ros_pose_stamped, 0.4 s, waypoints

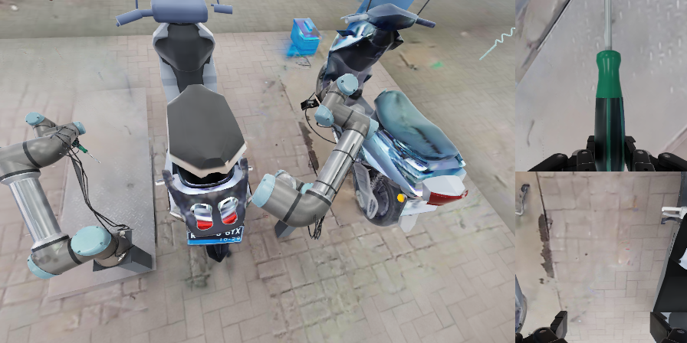R 371 -553 940, 49 -2 -87, 3 100 -1, 88. L 792 792 381, 19 -10 -98, -62 76 -20, 33. Camera -338 14 1728, 45 -23 -86, -25 -96 13
right_pose: {position: {x: 0.3711, y: -0.5529, z: 0.9402}, orientation: {x: 0.014, y: 0.968, z: -0.006, w: 0.251}}
right_gripper: {position: 0.0876}
left_pose: {position: {x: 0.7922, y: 0.7922, z: 0.3813}, orientation: {x: -0.338, y: 0.935, z: -0.078, w: 0.074}}
left_gripper: {position: 0.0332}

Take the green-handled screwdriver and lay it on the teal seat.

left_pose: {position: {x: 0.8226, y: 0.6779, z: 0.5799}, orientation: {x: -0.325, y: 0.930, z: -0.136, w: 0.102}}
left_gripper: {position: 0.0000}
